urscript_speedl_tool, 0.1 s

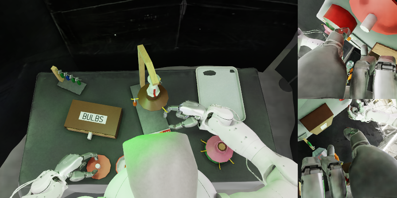R 90 1019 338, -79 54 -29, 42 13 -90, 39, tips -50 -71 199, -48 -118 199, -26 -78 97, -6 -80 91, 13 -86 81. L -232 1107 163, 70 71 4, -6 -1 100, 40, tips -48 73 196, -47 122 197, -25 79 97, -4 81 92, 15 86 82. Camera 1169, 0 92 40, 100 0 0

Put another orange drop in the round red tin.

speedl(in_tool([-0.003, 0.006, -0.001, -0.04, -0.05, -0.01]), a=5) # right
rq_move(143) # right
set_thumb([0.000, 0.000, 0.000]) # right
set_index([0.000, 0.000, 0.000]) # right
set_middle([0.000, 0.000, 0.000]) # right
set_ring([0.000, 0.000, 0.000]) # right
set_little([0.000, 0.000, 0.000]) # right
speedl(in_tool([0.000, 0.000, 0.000, 0.00, 0.00, 0.00]), a=5) # left
rq_move(145) # left
set_thumb([0.000, 0.000, 0.000]) # left
set_index([0.000, 0.000, 0.000]) # left
set_middle([0.000, 0.000, 0.000]) # left
set_ring([0.000, 0.000, 0.000]) # left
set_little([0.000, 0.000, 0.000]) # left
